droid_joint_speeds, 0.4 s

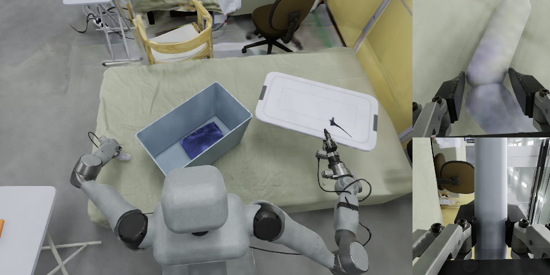R joints -112 35 68 81 -31 29 22, 431 -659 388, 100 -2 0, 0 0 100, 22. L joints 167 49 -76 -48 -154 14 -20, 588 524 43, 30 20 -93, 58 -81 1, 46. Camera -127 -26 1530, 46 -3 -89, -9 -100 -2

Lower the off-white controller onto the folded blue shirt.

[0.00, 0.00, 0.00, 0.00, 0.00, 0.00, 0.00, 1.00, -0.74, -0.45, 0.10, -0.95, 0.25, 0.03, -0.38, 1.00]
